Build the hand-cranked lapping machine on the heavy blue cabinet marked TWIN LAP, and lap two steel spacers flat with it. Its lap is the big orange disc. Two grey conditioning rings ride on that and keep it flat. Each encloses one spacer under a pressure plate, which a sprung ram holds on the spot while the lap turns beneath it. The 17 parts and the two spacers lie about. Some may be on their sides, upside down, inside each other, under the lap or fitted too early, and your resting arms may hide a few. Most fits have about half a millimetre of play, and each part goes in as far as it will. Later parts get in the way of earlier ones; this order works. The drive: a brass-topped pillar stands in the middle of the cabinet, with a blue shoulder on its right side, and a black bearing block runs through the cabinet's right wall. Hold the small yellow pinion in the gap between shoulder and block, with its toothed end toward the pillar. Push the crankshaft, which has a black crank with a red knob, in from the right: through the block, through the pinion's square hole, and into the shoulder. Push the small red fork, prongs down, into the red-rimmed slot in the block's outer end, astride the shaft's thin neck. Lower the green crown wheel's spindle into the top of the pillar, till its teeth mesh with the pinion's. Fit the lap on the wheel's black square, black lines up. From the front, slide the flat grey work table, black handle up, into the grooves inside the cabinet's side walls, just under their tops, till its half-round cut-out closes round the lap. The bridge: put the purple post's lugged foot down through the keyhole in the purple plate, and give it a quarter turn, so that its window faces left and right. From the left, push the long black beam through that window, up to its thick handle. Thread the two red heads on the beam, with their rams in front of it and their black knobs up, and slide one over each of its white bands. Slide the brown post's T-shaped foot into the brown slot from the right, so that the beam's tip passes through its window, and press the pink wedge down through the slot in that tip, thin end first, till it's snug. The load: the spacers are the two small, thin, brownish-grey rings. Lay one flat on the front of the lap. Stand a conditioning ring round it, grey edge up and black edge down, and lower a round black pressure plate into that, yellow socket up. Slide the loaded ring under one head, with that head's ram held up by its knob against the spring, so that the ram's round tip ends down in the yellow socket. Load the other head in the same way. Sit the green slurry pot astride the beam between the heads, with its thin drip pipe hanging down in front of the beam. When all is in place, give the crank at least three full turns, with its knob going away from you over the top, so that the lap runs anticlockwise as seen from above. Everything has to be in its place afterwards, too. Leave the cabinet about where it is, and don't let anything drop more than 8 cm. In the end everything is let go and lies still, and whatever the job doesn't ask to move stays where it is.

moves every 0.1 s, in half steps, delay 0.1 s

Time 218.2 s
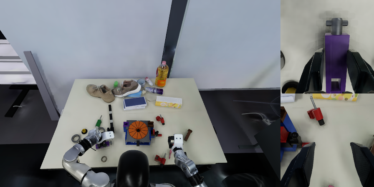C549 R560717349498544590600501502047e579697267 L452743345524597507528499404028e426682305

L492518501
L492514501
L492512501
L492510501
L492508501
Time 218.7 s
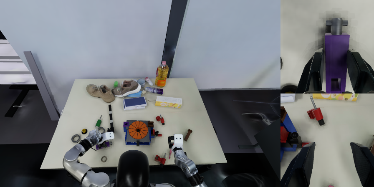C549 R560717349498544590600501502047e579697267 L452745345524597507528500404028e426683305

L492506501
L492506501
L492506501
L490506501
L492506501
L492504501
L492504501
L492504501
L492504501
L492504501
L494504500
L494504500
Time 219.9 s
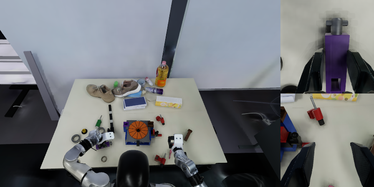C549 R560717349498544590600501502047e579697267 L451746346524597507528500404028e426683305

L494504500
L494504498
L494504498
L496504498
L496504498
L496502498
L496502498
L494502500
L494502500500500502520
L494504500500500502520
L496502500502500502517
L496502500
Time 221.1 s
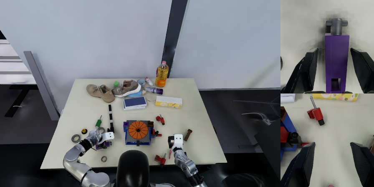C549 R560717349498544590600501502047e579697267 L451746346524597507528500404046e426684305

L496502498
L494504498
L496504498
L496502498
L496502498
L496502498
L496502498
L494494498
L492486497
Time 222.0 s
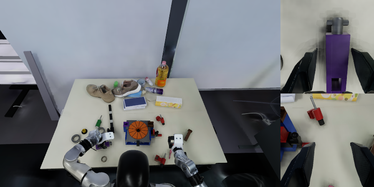C549 R560717349498544590600501502047e579697267 L451746346523597508529501404047e426683305

L488466495
L488446497
L490446497
L492456497
L495474508500502496500
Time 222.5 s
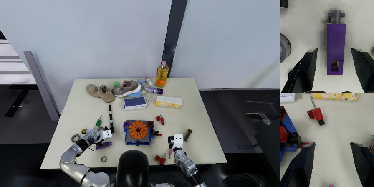C549 R560717349498544590600501502047e579697267 L448738345523597508529501404047e425679303

L496484522501500492500
L495490538505500484500
L493490549508500475500
L489494543512500465500
L488496535513500459500
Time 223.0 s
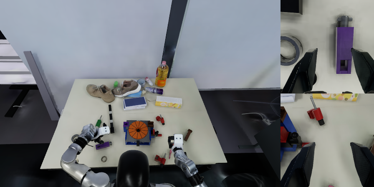C549 R560717349498544590600501502047e579697267 L447735350533594510528500404047e425680303

L487502509513500455500
L487502493515500453500
L488502477513500463500
L495496480514500471500
L499496482511500479500
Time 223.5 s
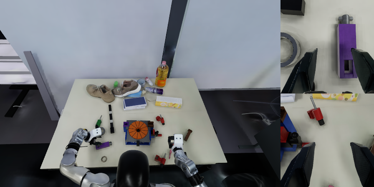C549 R560717349498544590600501502047e579697267 L444738349558580514528497404047e423686300

L499498486507500483500
L495496492505498490500
L495498492504498494500
L495500488504498494500
L495502486502498494500
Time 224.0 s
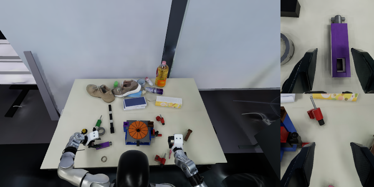C549 R560717349498544590600501502047e579697267 L444738346566573518528498404047e422687297

L497502486501498492500
L497498492
L496498496
L498496500
L496498498
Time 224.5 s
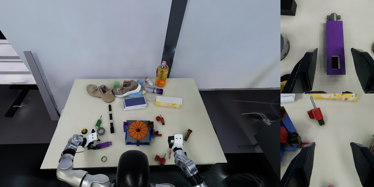C549 R560717349498544590600501502047e579697267 L444739344568571518528498404047e421687295

L498500498
hold
hold
hold
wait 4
L502502502
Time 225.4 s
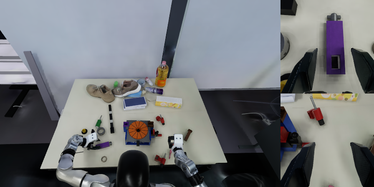C549 R560717349498544590600501502047e579697267 L443739344568570519529498404047e421687295

L508506501
L518514503502500500500
L528522504504502500500
L532530504
L530532504
L524528504
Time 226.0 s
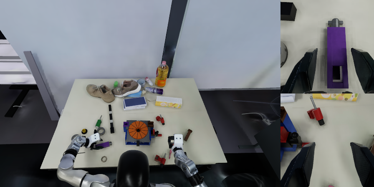C549 R560717349498544590600501502047e579697267 L448742345569569521529501404047e421688295

L520524505
L516518503
L512512503
L508508501
L506504502
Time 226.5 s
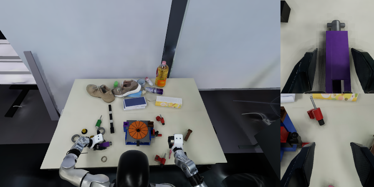C549 R560717349498544590600501502047e579697267 L451746346569570521530500404047e422691297

L504502500500502500460
L504502500500502500460
L504502500500502500468
L504502500500502500474
L504502500500502500474
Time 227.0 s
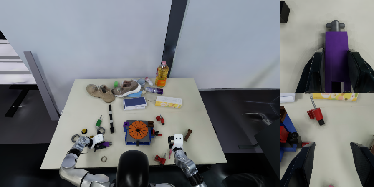C549 R560717349498544590600501502047e579697267 L452746346569570521529500404028e422691297

L504502500500502500474
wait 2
L502496500
L502490500
L500476500
L498464500
L500454502
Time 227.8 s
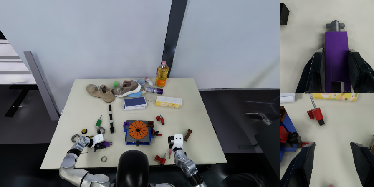C549 R560717349498544590600501502047e579697267 L452744346568570520529500404028e422690297

L504450504
L504458504
L502468504
L502480504
L500484506
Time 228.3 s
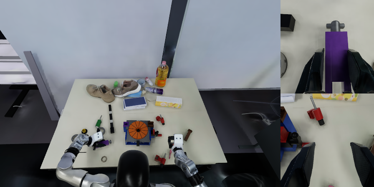C549 R560717349498544590600501502047e579697267 L452738345568571520528499404028e421685295

L500488504
L500490506
L500490506
L500490506
L502490504
L502490506
L500490506
L500490506
L500490506
L502490506
L500490506
L494488500506504500490
L488484495508508501490
L471480486510516505490
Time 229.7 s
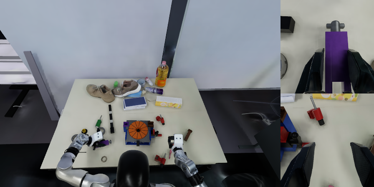C549 R560717349498544590600501502047e579697267 L452737345569570519527500404028e421685295

L456478477513520509490
L448476472517528513490
L444472468521534515490
L452474471521538517490
L456474475523538518490
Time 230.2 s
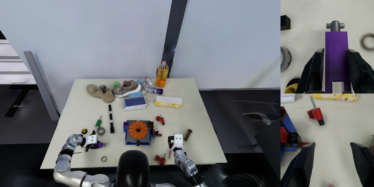C549 R560717349498544590600501502047e579697267 L443733339567573512507511401028e420683293

L467478480523536518490
L473482484524536520490
L485486491522536521490
L494488496524534520490
L504488504524534520490
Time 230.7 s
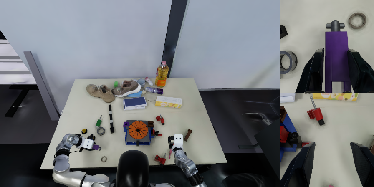C549 R560717349498544590600501502047e579697267 L438730335560580506476525406028e420681292

L511490507524534522490
L517488513526534522490
L515490513526532522490
L515490515526532522490
L517488517526532524490
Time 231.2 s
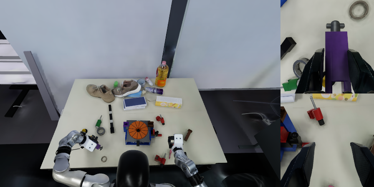C549 R560717349498544590600501502047e579697267 L441728338548587507450534421028e420679293

L518486521526530524490
L516484523528530524490
L514484525528528524490
L516482525528528524490
L518478529530526524490
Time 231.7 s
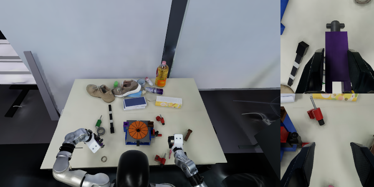C549 R560717349498544590600501502047e579697267 L444726341536592514429536440028e421678294

L518476529530526524490
L520474533530526526490
L523474534532526526490
L529472540532524526490
L533470542534522526490
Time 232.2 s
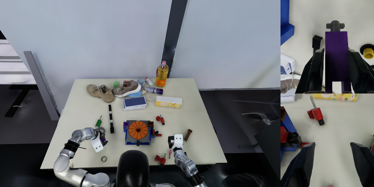C549 R560717349498544590600501502047e579697267 L449722348521594529411530466028e422677296

L546468549534520526490
L552468552534518528490
L560470556534516524490
L560470554532512524490e536524554
L545476545525508518490e533520544
